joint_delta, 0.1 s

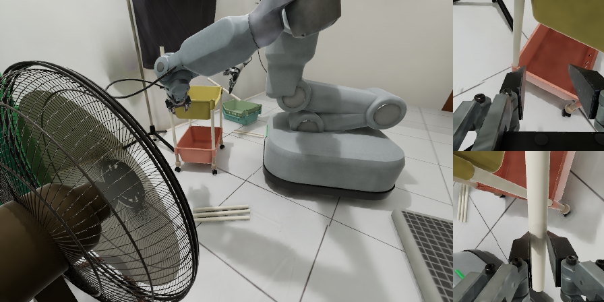R joints -88 -29 8 122 110 -11 -23, 291 -230 357, 15 60 -78, 37 -77 -52, 15. L joints 41 -2 15 -100 -60 12 47, 419 280 386, 31 -70 -65, -84 -52 15, 40. Camera 76 1033 657, 16 -85 -50, -98 -19 0

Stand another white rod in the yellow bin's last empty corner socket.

R565509494489467521404485 L552582557411438516368501
